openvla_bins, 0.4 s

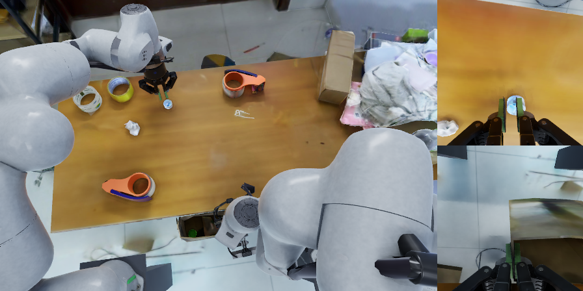R 47 255 968, -7 30 95, -97 22 -14, 4. L -205 -187 1039, 5 50 86, 96 -27 10, 17. Camera 956, 0 -33 -94

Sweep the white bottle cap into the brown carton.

128 128 128 128 128 128 0 130 134 127 128 128 128 49
